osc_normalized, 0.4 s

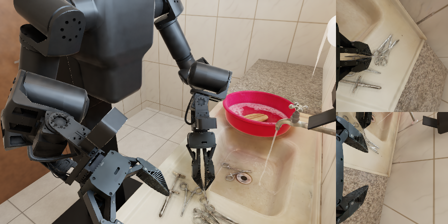R 372 -335 306, 77 22 -60, 25 -97 -2, 95. L 354 -90 155, 33 -45 -83, -84 -54 -3, 5. Camera 496 -549 675, -44 75 -49, 86 50 0

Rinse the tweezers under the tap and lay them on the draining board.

[0.000, 0.000, 0.000, 0.000, 0.000, 0.000, -1.00, -0.190, -0.315, -0.015, 0.025, 0.056, -0.180, 1.00]
